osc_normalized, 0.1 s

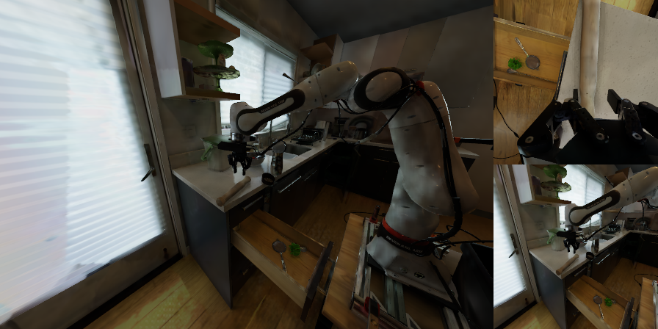R 649 178 105, -1 -1 -100, 97 23 -1, 52. Camera 159 659 413, 63 -69 -36, -74 -68 1

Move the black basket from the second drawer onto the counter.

[-0.012, -0.070, 0.000, -0.013, -0.011, -0.002, -0.19]
